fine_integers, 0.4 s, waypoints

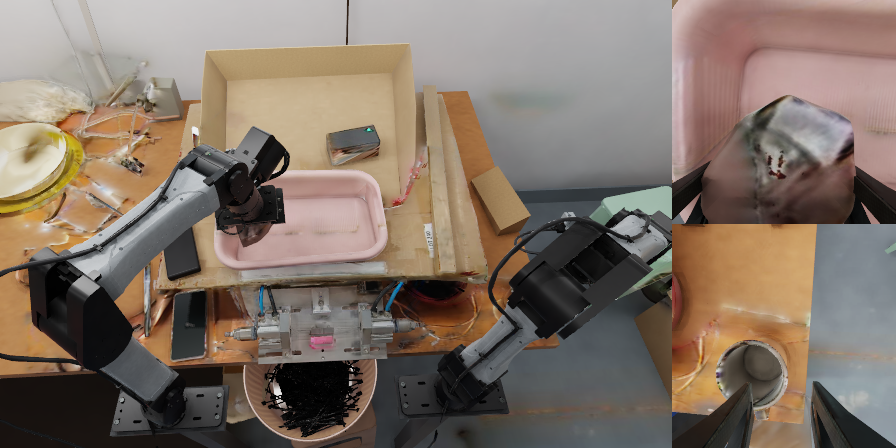R 212 -525 138, 34 9 -94, 7 -100 -7, 41. L 309 97 250, 40 1 -92, 7 -100 2, 78. Camera -178 -35 910, 57 -3 -82, -5 -100 0
21177,-52481,13756,-30142,-838,-5280,4096,30935,9737,25033,30694,1062,6341,7761

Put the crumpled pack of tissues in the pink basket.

21182,-52471,13774,-30140,-834,-5281,3988,30853,5368,22360,30184,-1969,6391,7262
